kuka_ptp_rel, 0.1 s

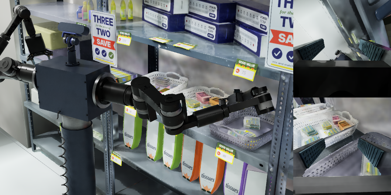R joints 18 -31 -76 136 95 -75, 411 -653 100, 63 57 -53, 65 -76 -5, 77. L joints -53 -6 -113 79 -124 119, 349 497 125, 29 1 -96, 63 -76 19, 84. Torso joints 54. Base. Camera -1365 -1259 869, 80 48 -37, 52 -86 0

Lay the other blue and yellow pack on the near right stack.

R: PTP_REL {A1 8.35, A2 -3.59, A3 -2.11, A4 -8.33, A5 3.02, A6 4.23}
R: GRIP(79.0)
SET_base({forward 0.0, left 0.0, turn_left -0.14})
